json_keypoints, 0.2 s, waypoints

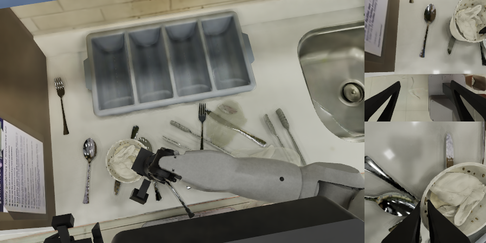R 338 117 41, 17 29 -94, 51 79 34, 11. L 186 303 110, 57 -1 -82, 1 -100 1, 89. Camera 177 33 991, 29 -5 -96, -16 -99 0
{"right": {"points": [317.3, 81.7, 153.5, 329.9, 104.2, 35.3, 345.8, 129.1, 45.9]}, "left": {"points": [117.8, 303.6, 208.2, 186.3, 248.3, 110.1, 185.8, 357.7, 108.9]}}

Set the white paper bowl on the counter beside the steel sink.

{"right": {"points": [317.3, 82.8, 155.0, 332.5, 110.1, 38.7, 342.5, 126.0, 45.5]}, "left": {"points": [117.7, 303.6, 208.0, 186.1, 248.2, 109.8, 185.6, 357.5, 108.7]}}
